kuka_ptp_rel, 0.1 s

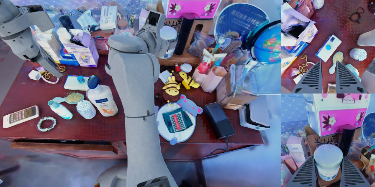R joints -15 21 -11 -84 17 -53 -56, 795 -119 156, 80 -32 -50, -37 -93 0, 84. L joints -81 30 148 -78 -84 53 -46, 589 272 150, 6 -7 -100, -76 -65 0, 45. Base. Camera 303 -86 567, 47 7 -88, 13 -99 -1

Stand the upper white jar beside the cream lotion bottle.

R: PTP_REL {A1 -0.46, A2 0.31, A3 -0.20, A4 -0.74, A5 0.00, A6 -0.37, A7 -0.26}
R: GRIP(70.4)
L: GRIP(46.0)
